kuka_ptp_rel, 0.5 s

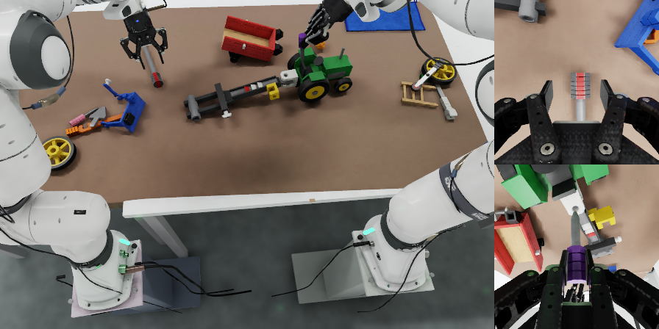R joints 21 -8 -9 -127 35 123 97, 492 -187 214, 0 52 -85, -98 17 10, 22. L joints -9 22 -10 -97 -7 101 153, 550 273 91, -36 -13 -93, -31 95 -1, 58. Camera -235 17 914, 44 -3 -90, -6 -100 0

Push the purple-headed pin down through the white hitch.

R: PTP_REL {A1 2.05, A2 0.30, A3 0.43, A4 -4.36, A5 8.85, A6 6.49, A7 -9.02}
R: GRIP(0.0)
L: GRIP(58.4)
